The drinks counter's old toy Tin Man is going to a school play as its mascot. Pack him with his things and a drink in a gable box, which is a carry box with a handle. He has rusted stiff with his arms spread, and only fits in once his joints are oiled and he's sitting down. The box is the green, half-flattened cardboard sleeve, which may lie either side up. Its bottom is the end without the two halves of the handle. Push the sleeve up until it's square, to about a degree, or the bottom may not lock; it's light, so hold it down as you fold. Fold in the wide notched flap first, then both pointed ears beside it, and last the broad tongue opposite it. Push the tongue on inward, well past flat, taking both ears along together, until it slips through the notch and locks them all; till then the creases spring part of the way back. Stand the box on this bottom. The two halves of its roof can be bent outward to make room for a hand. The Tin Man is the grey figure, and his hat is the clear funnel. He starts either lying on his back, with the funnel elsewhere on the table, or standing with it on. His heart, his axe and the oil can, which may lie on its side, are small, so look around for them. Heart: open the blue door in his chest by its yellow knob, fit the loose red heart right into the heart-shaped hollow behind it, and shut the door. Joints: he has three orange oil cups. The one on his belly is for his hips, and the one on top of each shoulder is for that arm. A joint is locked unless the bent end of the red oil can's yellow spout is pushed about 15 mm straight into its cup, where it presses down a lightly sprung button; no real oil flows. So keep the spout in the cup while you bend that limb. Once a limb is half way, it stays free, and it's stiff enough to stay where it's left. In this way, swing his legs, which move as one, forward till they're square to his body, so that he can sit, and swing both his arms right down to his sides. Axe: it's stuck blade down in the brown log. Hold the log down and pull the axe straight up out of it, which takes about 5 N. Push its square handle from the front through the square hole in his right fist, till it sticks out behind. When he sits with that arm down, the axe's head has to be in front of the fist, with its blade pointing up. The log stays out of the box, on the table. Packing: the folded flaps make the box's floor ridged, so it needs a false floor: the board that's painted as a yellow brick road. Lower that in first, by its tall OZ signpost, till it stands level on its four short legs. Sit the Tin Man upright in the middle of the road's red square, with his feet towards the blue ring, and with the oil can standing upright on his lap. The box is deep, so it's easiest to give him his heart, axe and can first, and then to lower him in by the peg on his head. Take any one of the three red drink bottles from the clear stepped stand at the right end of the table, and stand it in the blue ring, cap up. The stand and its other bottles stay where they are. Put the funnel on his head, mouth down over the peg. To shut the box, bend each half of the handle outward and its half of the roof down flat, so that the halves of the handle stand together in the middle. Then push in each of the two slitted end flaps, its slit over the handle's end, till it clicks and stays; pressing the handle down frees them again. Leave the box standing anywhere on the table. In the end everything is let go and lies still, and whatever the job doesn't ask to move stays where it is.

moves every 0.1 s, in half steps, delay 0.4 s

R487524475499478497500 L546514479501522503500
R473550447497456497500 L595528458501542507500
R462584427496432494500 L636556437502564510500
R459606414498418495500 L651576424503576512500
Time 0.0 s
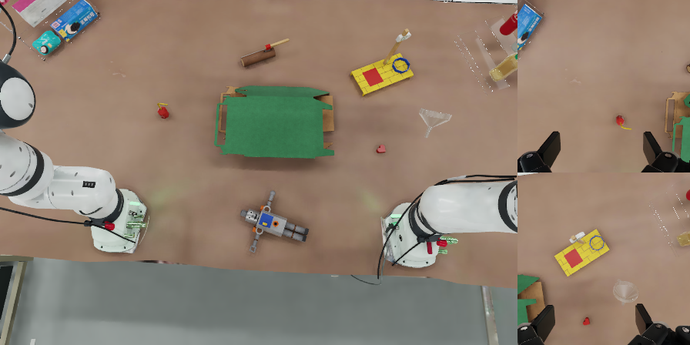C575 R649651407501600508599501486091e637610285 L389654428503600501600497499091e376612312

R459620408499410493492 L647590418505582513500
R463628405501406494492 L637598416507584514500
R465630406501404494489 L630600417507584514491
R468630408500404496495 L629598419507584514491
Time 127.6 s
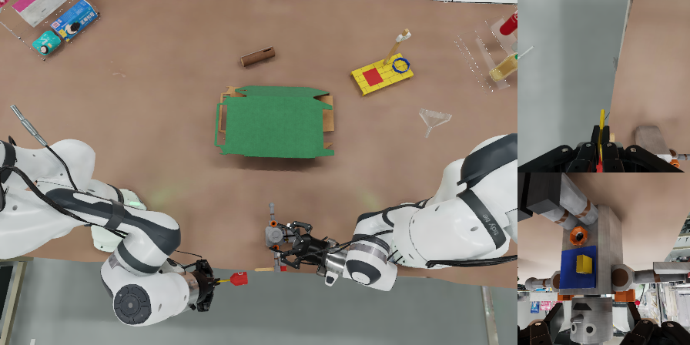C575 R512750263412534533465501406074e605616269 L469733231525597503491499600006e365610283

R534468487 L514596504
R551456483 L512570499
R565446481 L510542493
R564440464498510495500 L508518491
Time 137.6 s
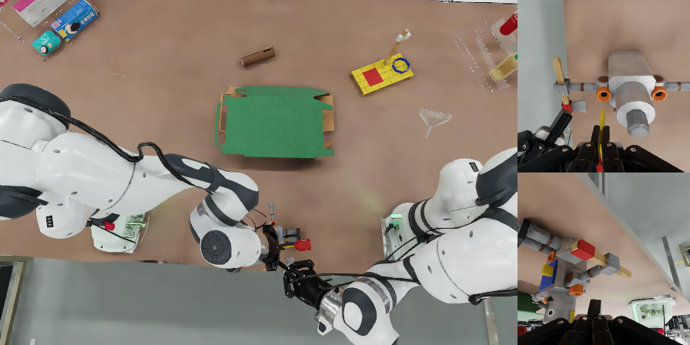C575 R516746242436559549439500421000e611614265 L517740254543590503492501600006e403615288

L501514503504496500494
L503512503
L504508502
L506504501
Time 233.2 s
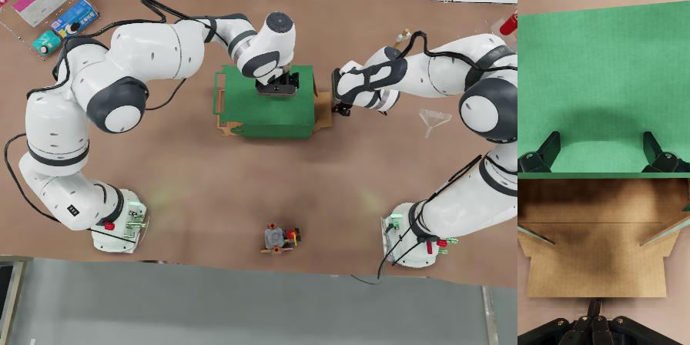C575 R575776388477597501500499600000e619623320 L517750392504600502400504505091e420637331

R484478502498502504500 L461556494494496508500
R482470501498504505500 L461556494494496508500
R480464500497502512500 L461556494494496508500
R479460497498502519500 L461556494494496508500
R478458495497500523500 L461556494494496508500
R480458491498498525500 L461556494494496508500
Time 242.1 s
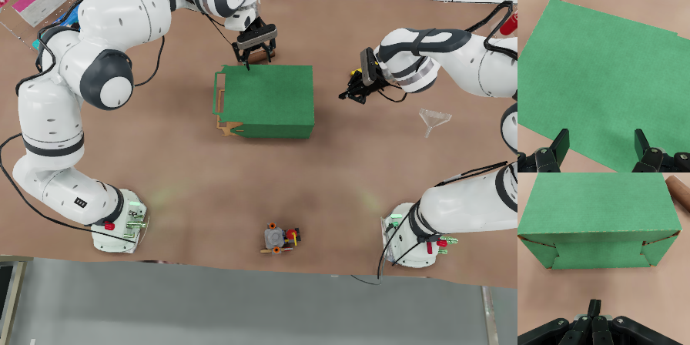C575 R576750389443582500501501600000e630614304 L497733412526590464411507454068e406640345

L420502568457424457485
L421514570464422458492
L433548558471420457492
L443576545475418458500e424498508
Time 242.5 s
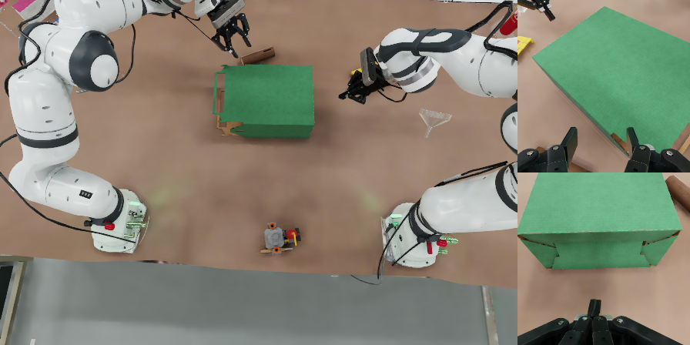C575 R576750389443582500501501600000e630614304 L483733426557571459435508424052e394643353

L462610512478428464500e440508513
L475630482482438470500
L492612440488460482500
L504586410493476490500
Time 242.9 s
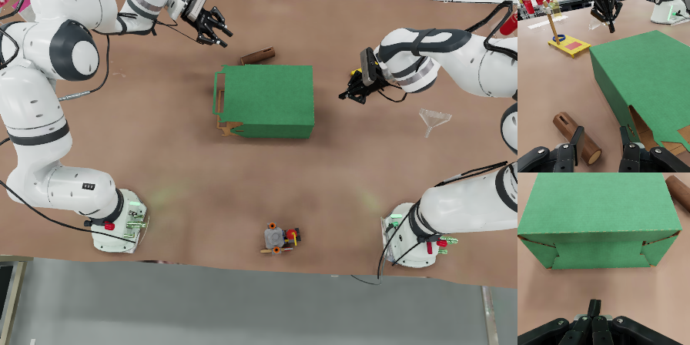C575 R576750389443582500501501600000e630614304 L471739440584550478472505404042e382644356

L513548390497486497500
L516520385498490499500
L505502413499492502500
L492492444498494504500
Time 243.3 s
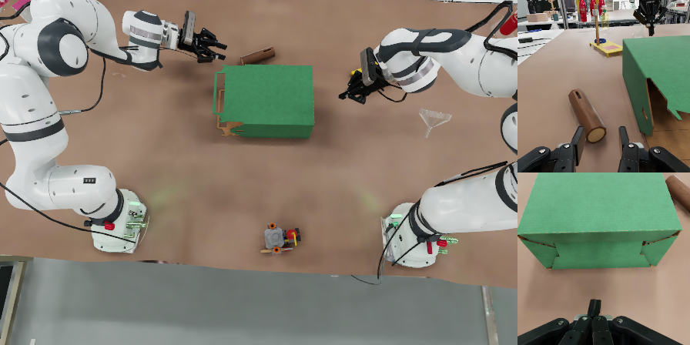C575 R576750389443582500501501600000e630614304 L469758435592538496495500400042e376647359

L483486473498494504500
L481486489499494502500
L484488493499492502500
L486490492499494502500
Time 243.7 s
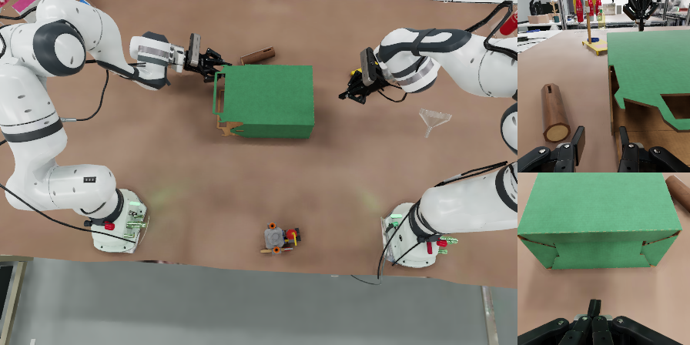C575 R576750389443582500501501600000e630614304 L473762421593537497496500400042e376646358

L487490490497494501500
L489490491497494501500
L489490491497494501500
L489490491497494501500
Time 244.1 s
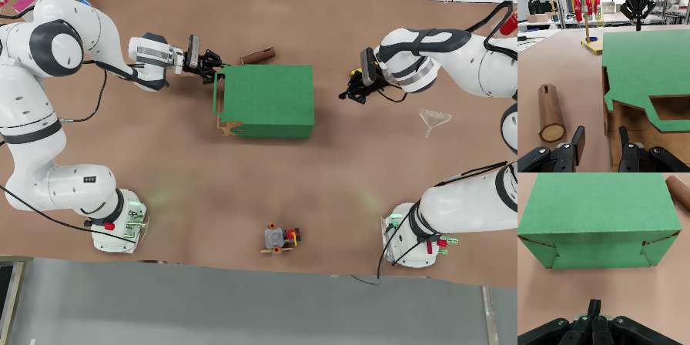C575 R576750389443582500501501600000e630614304 L472762421593537497497501400042e376644357

L489490491497494501500
L491492492
L492494494
L495498498
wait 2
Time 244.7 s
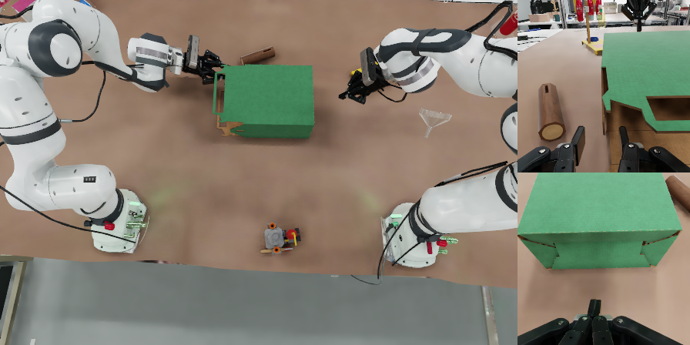C575 R576750389443582500501501600000e630614304 L472761420593537498498500400042e376643356

hold
hold
L520508504
L540516504
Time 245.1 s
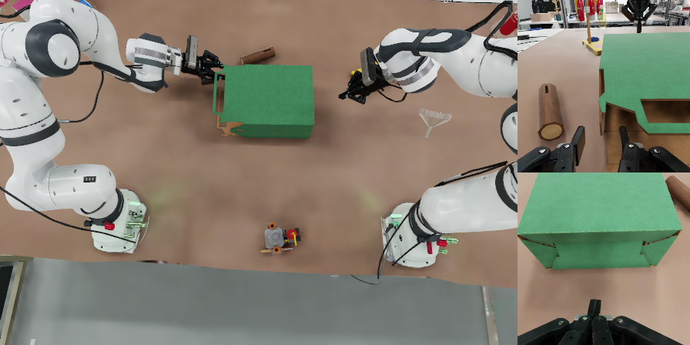C575 R576750389443582500501501600000e630614304 L471760420593537499499499400042e376642355

L562524503
L576530505
L563528510
L559530515
L551528518
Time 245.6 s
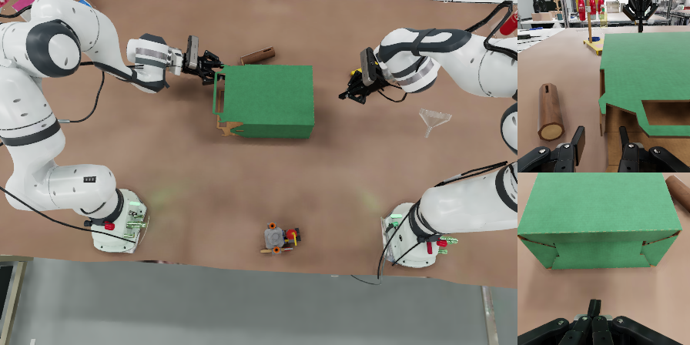C575 R576750389443582500501501600000e630614304 L473761419593538499499499400042e377642356

L551528518
L541524516
L539524515
L537522516
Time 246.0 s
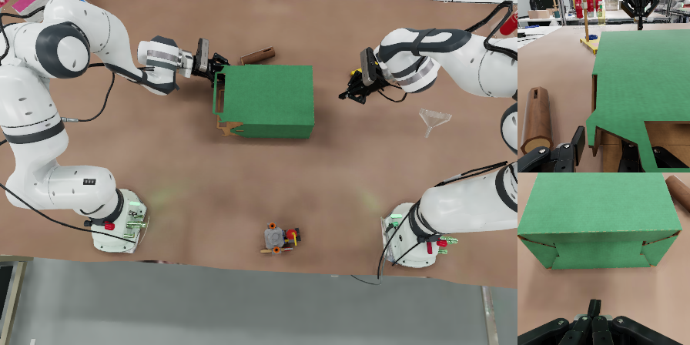C575 R576750389443582500501501600000e630614304 L481763418592539499499499400042e381645357

L535520515
L535520515
L533520514
L533520514
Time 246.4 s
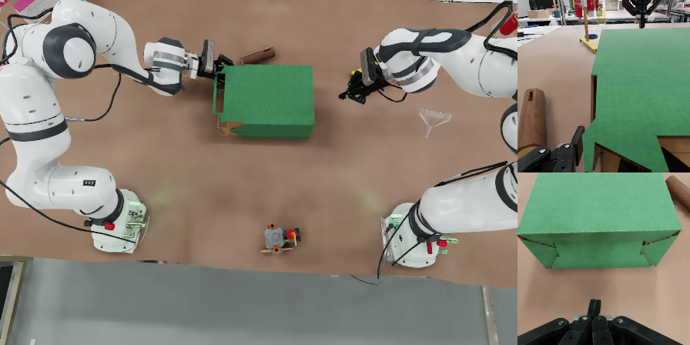C575 R576750389443582500501501600000e630614304 L485765418592538499499499400042e383647358

L531520514
L527518514501498498460
L522516514501498498460
L519514512501500498461
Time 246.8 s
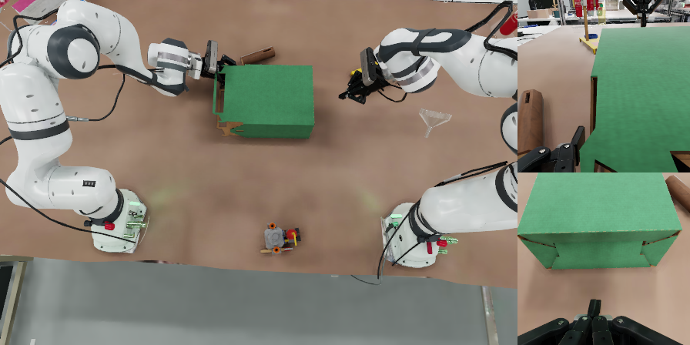C575 R576750389443582500501501600000e630614304 L488766419592538499499499400042e384649359

L517512512501500498471
L515512511501500498480
L515512511501500498490
L515512511
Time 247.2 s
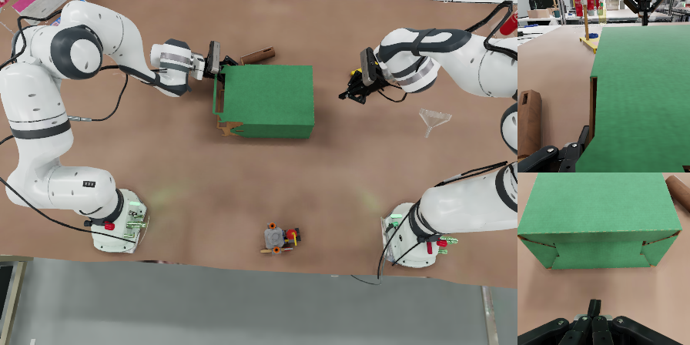C575 R576750389443582500501501600000e630614304 L490767419592538499499500400020e385650360

L515512511
L515512511
L515512511
L515512511
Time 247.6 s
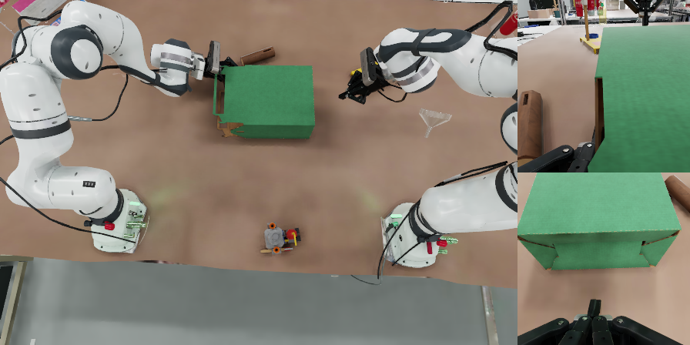C575 R576750389443582500501501600000e630614304 L490767419592538499499500400004e385650360

L513512510
L510512507
L508512506
L505512502
L502512501
L502512501
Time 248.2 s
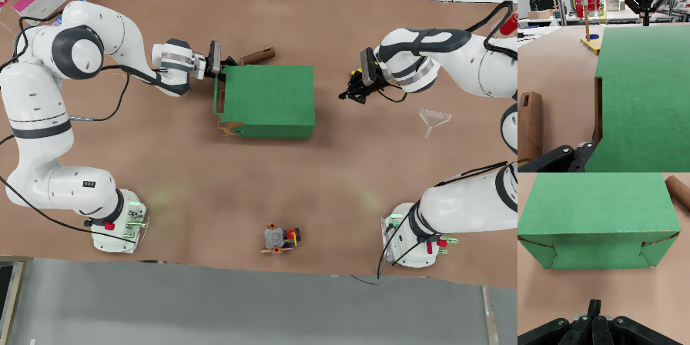C575 R576750389443582500501501600000e630614304 L491767420593538499499500400004e385651360

L500512500
L500512500
L501512498
L501512498
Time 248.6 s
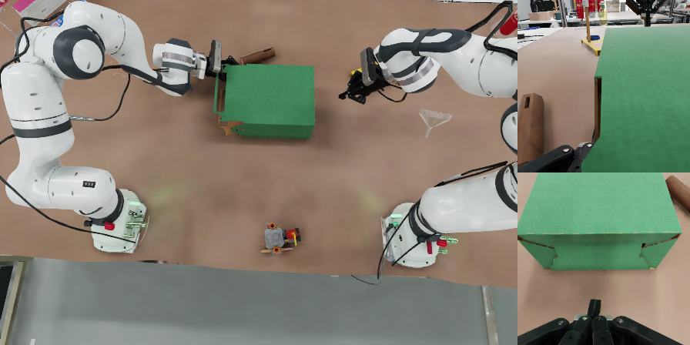C575 R576750389443582500501501600000e630614302 L492767420593537499499500400004e385651361

R493446482496496498500 L501494498
R486392461493490495500 L501476498
R474360421488482488500 L503426484498500519496
R466348387486478481500 L505374467498500539496
R460360356488478473500 L505344443498502556496
R459378338490480467500 L503330418498502565496
R462394328495484461500 L494340399499500567496
R466402328501486459500 L482358392498498569496
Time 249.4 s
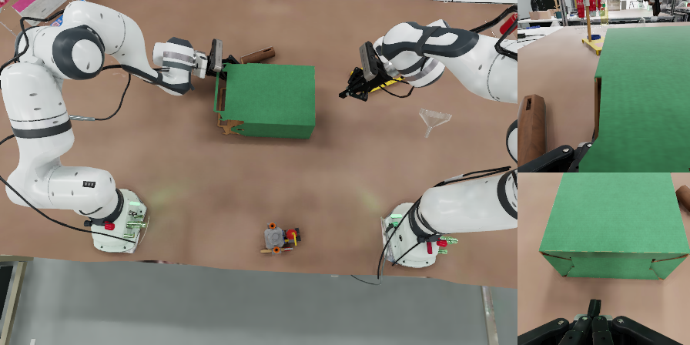C575 R572735381446584490493507599000e630612291 L493763421591542500500501400004e387646356

R466404332509492458500 L473380388498498569496
R469404336516498459500e511556306 L467392390498496569496
R469404340527506464500e522576300 L469402391499494567496
R472406344533510469500 L471408387499492567496
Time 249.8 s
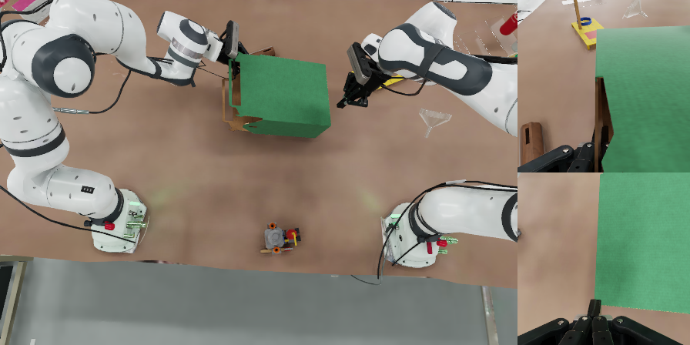C575 R563716357463590480484515598000e629611267 L499740411574568498496501400004e393629338

R471404347538518477500 L471420387499492567496
R470404349541522485500 L472428394501492568496
R468404353541526496500 L477436403501492568496
R464404353537528505500 L480444411503492569496
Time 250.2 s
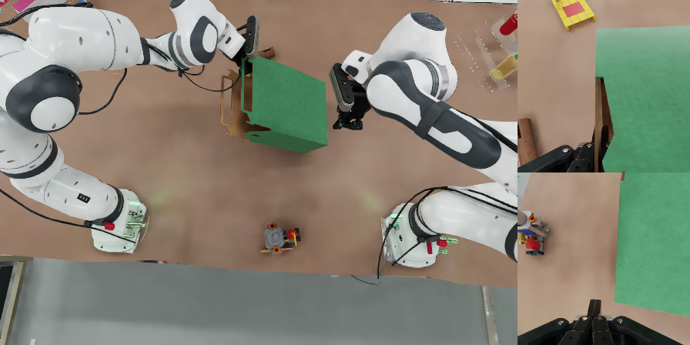C575 R555701333480597487485510598000e633619242 L501724396548588498494501400004e395618320

R457404353533528514500 L486456417503492567496
R451404352528530521500 L492464422503492567496
R463436399520522515500e527578448 L499480432505492568496
R478468447509512508500e508542473 L503492438505494568496
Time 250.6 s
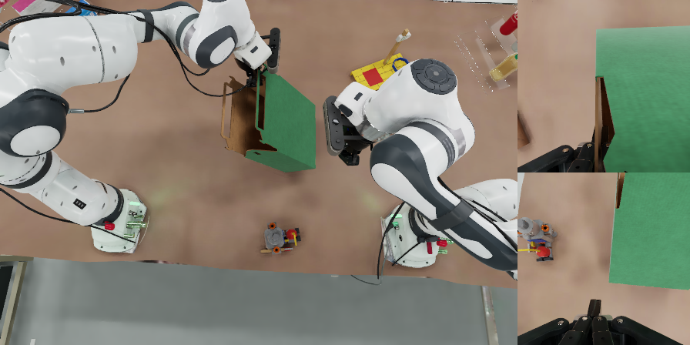C575 R549685309484598508496492600000e642634220 L501714377516599498493500400004e397616312

R487496485501506503500 L507502449505494559496
R488508503 L508506456506494551496
R486512507495502498500 L506504466504492535496
R487510505 L504496471506492522496
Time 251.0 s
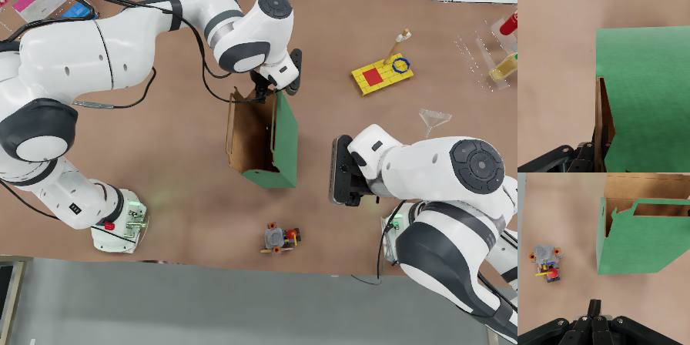C575 R544672290477594523509478597000e650648209 L500710361484599500492499400004e404619312

R486510503 L496508489505494513496
R486510503 L487522505507494510496
R448512504 L481526514508494508496
R411514505 L481526518506494507496
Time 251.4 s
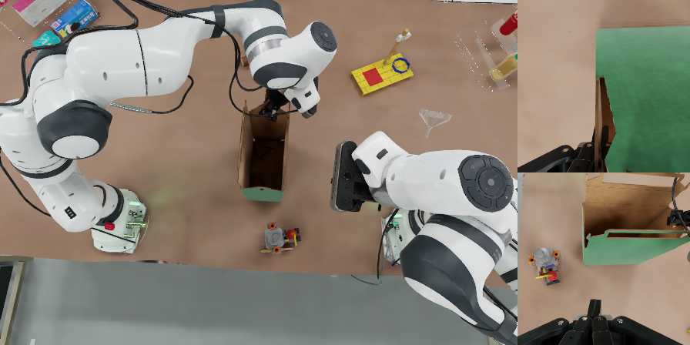C575 R544672290477594524510478597000e651650208 L504713351466594500493497400004e415625315

R376514509 L482524516507496505496
R354512515 L482524516507496505496
R346510518 L482518516507496503496
R342508516 L482518516507496503496
